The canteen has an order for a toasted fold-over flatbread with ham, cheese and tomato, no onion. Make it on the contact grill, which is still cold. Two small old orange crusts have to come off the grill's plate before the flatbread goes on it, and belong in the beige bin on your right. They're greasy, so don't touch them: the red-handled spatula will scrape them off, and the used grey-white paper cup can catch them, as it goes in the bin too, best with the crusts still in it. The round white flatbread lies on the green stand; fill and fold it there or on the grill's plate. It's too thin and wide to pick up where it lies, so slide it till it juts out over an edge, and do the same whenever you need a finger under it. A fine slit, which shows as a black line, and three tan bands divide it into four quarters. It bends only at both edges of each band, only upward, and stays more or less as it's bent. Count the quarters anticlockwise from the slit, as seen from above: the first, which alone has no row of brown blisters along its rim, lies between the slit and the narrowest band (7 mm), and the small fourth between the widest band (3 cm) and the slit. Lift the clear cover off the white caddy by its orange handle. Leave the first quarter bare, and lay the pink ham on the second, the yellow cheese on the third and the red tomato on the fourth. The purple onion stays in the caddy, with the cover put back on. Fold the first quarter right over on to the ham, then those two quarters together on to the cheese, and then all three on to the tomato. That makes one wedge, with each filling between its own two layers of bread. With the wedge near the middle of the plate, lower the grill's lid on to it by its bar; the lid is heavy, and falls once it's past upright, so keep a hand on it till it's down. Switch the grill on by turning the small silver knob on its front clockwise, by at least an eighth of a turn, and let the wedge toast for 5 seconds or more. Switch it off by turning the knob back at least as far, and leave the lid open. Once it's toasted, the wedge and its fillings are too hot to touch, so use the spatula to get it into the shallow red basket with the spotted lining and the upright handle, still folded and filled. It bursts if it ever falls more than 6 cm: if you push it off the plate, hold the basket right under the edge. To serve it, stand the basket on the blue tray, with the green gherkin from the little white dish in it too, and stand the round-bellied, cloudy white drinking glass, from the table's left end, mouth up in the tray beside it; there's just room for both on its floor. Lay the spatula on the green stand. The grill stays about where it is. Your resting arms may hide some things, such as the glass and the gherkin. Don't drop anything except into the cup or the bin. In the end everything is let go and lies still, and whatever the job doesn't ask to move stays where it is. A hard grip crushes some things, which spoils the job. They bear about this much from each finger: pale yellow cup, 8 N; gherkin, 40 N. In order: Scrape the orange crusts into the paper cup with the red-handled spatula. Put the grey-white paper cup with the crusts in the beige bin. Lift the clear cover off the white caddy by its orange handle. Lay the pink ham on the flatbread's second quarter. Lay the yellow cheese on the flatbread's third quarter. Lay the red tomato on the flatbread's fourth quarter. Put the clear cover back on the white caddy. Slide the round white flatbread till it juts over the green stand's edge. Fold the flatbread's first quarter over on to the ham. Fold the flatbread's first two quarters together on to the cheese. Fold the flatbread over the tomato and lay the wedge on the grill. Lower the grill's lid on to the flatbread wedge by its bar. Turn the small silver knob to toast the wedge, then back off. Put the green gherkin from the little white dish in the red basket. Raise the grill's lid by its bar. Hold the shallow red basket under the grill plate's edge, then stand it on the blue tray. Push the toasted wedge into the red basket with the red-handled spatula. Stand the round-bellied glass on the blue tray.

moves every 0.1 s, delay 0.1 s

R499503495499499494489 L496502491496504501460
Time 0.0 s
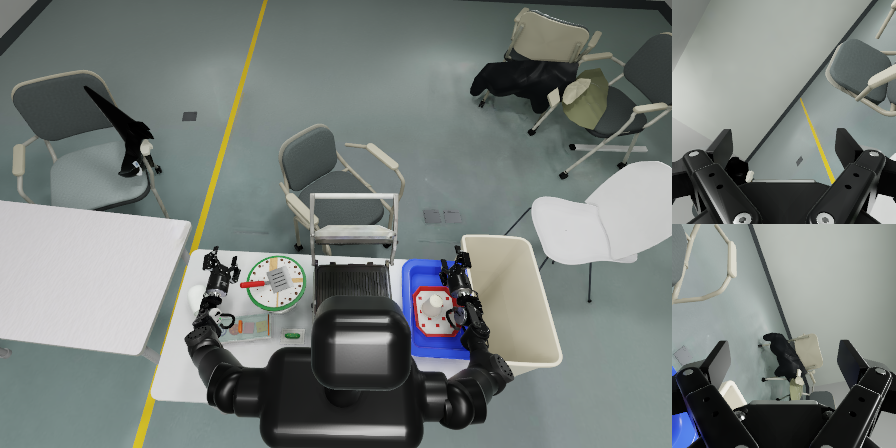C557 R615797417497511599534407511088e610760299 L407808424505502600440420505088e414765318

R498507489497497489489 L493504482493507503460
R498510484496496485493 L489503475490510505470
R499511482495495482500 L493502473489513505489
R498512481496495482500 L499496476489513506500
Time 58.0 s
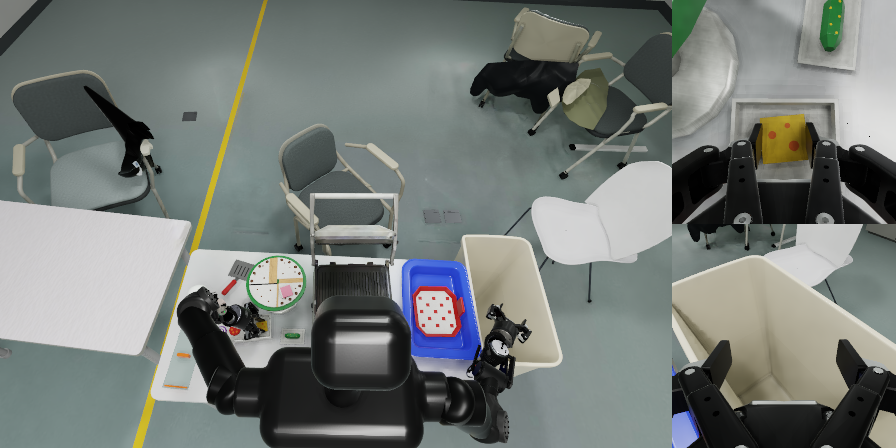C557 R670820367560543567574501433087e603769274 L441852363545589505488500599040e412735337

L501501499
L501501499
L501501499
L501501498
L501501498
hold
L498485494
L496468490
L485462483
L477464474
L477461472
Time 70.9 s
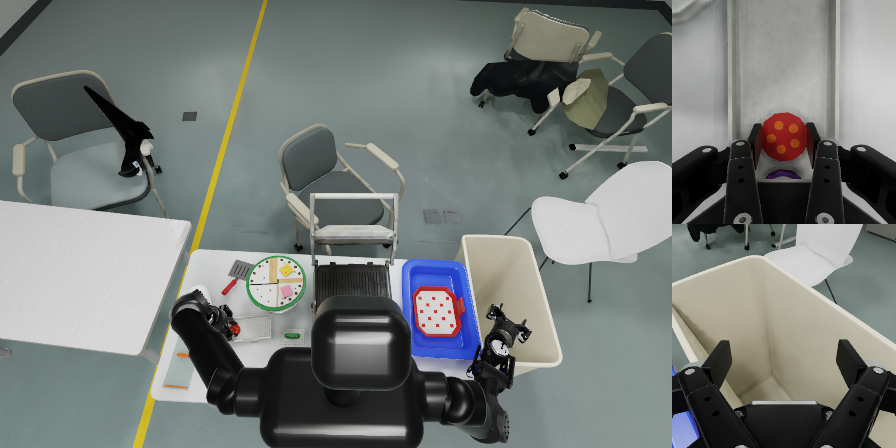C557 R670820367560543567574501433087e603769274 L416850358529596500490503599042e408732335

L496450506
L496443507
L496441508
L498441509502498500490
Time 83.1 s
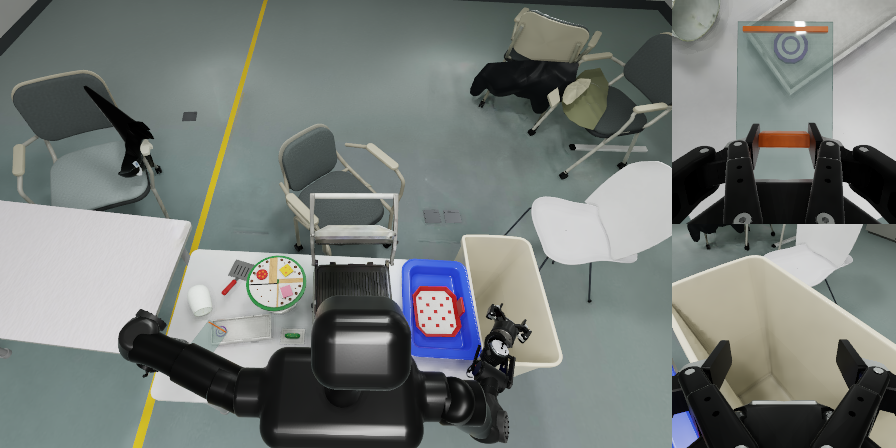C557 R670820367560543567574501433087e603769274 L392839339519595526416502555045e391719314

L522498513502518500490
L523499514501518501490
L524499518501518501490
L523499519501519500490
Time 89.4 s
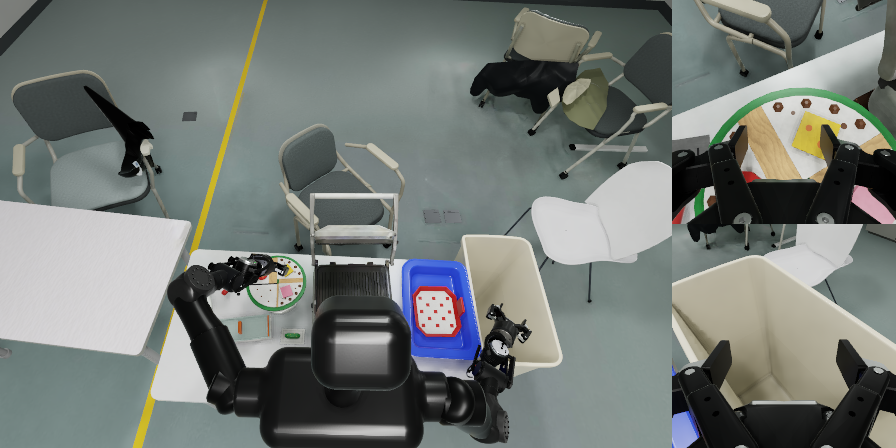C557 R670820367560543567574501433087e603769274 L458812412524584548410501544065e418714342

L510504509
L508503506500499500500
L508502508500498499500
L509502509500498499500
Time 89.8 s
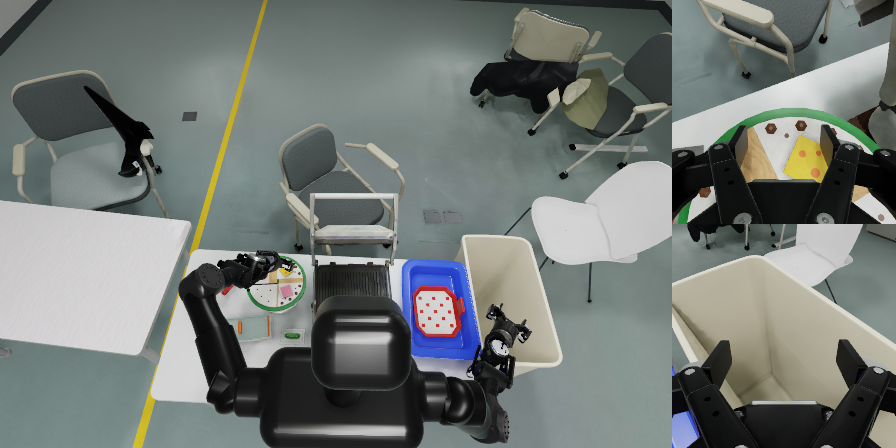C557 R670820367560543567574501433087e603769274 L462813416523584549409500542065e422717345

L506503506500498500500
L506502505
L505502504499499500500
L504501504500498500500
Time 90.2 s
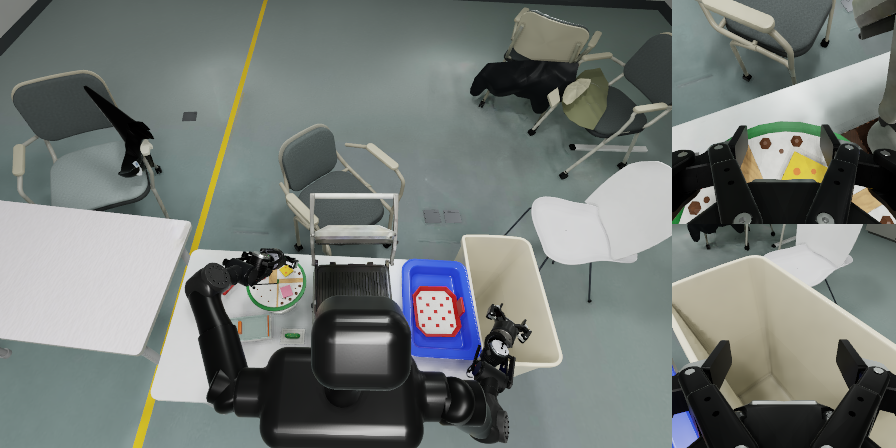C557 R670820367560543567574501433087e603769274 L464813418522584550408500540065e425719346

L505501504
L505502504
L504501503499499499500
L503501501
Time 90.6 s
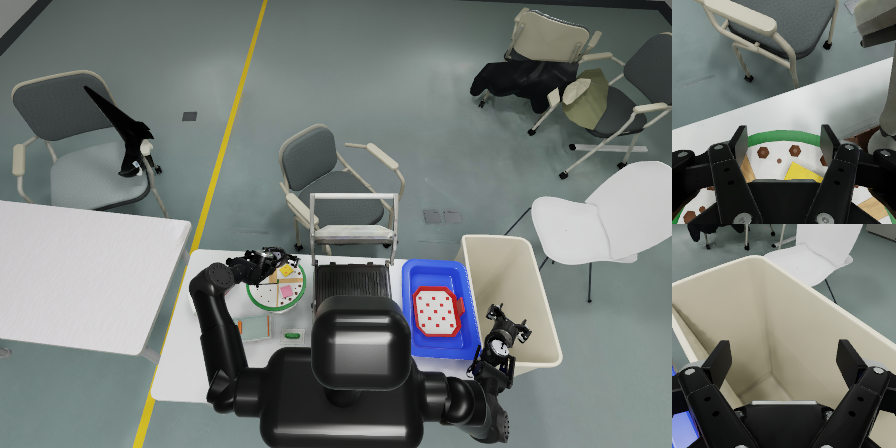C557 R670820367560543567574501433087e603769274 L465814420520584550407500538065e427720347

L502501500
L502501499
L502501499
L502500499
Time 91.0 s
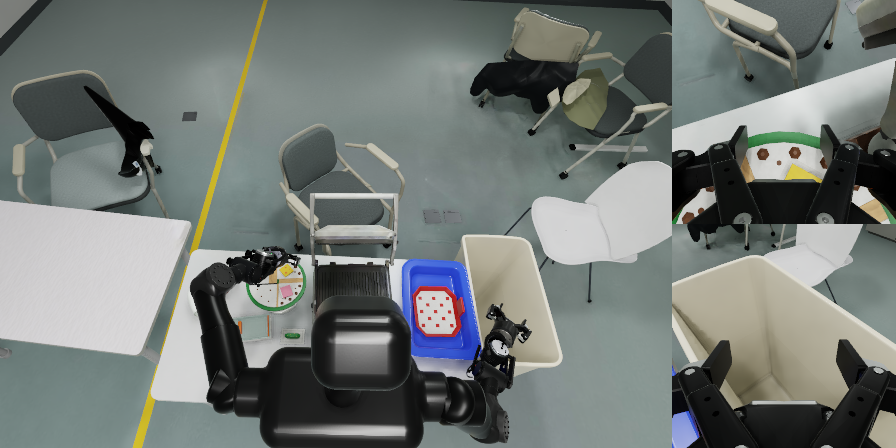C557 R670820367560543567574501433087e603769274 L465814420521584550407500538065e427720347

hold
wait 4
L501502501
L501505501
L501506501
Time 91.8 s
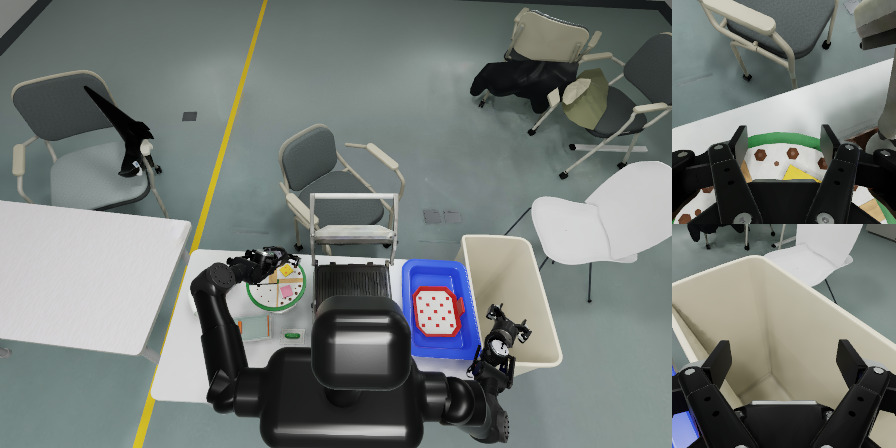C557 R670820367560543567574501433087e603769274 L465814420521584550407501538065e427720347

L501506502
L500506502501501500500
L500504501
L500505501
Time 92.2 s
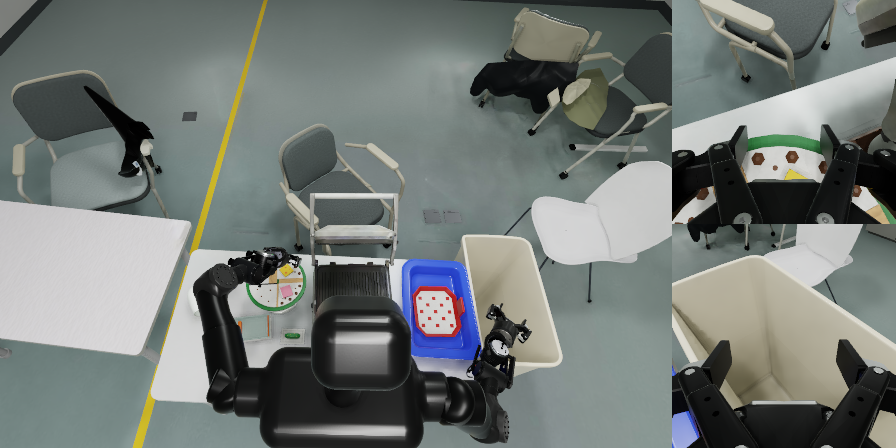C557 R670820367560543567574501433087e603769274 L466816421522584550408501538065e428722348

L500505502
L500506501
L500506501500501501500
L500507501
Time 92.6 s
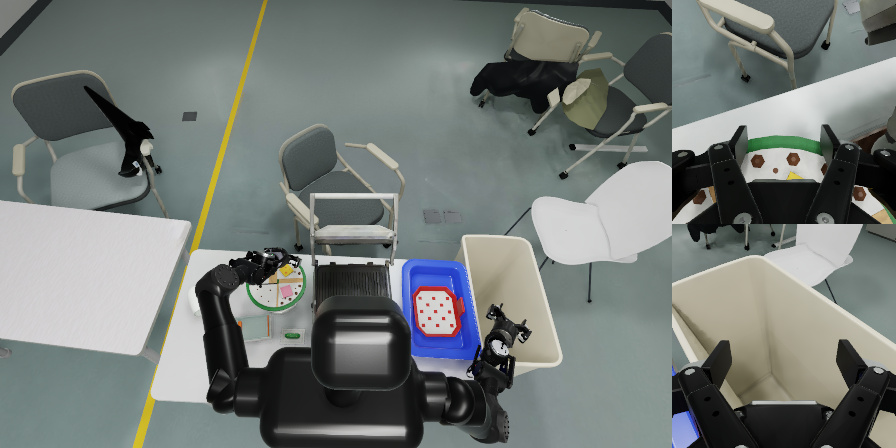C557 R670820367560543567574501433087e603769274 L466818421522584550408501539065e429724348

L500505501
L500503500
L500502500
L499503500
